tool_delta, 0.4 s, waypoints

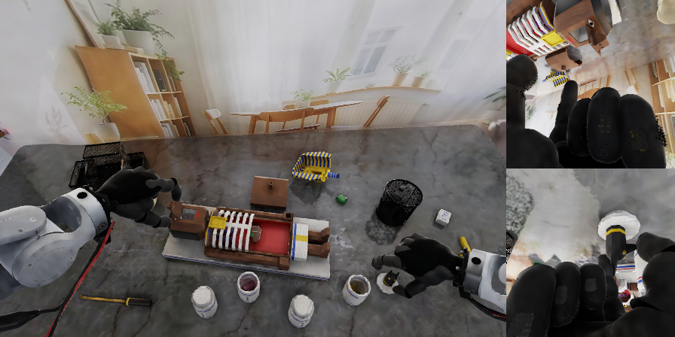R 296 671 263, -45 87 -21, 43 0 -90, 42, tips -23 -124 218, -8 -170 205, -6 -114 116, 1 -118 100, 4 -112 83. L -182 516 345, 55 83 -6, 15 -2 99, 40, tips -22 143 198, -12 187 191, -14 134 98, -5 130 90, 3 129 80. Camera 711, -1 75 66, 100 2 0

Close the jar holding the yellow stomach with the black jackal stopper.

R505503509500500500458t514487495i509517490m500500500l500500500 L500500500500500500502t500500500i500500500m500500500
